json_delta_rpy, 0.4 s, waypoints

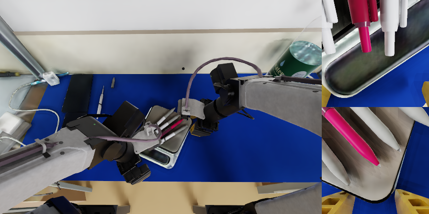R 282 -108 24, 4 44 -90, 100 -9 0, 42. L 170 81 19, 5 -21 -98, -86 -51 7, 94. Camera 52 0 555, 48 0 -88, 0 -100 0

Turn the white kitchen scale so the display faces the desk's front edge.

{"right": {"position": {"x": 3.1, "y": 26.2, "z": -0.1}, "rotation": {"roll": 8.1, "pitch": 0.3, "yaw": 17.1}}, "left": {"position": {"x": -30.7, "y": -27.4, "z": 6.0}, "rotation": {"roll": -2.8, "pitch": 1.4, "yaw": 16.5}}}
